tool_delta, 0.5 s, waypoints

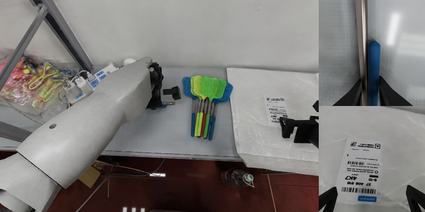R 463 502 185, 14 65 75, 99 -16 -5, 89. L -38 560 273, 1 100 0, 7 0 -100, 21. Base. Head 0 58. Camera 572, -2 90 44, 100 2 0

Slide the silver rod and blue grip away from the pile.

R500500500500500500500 L503504474500500501495 B500500500
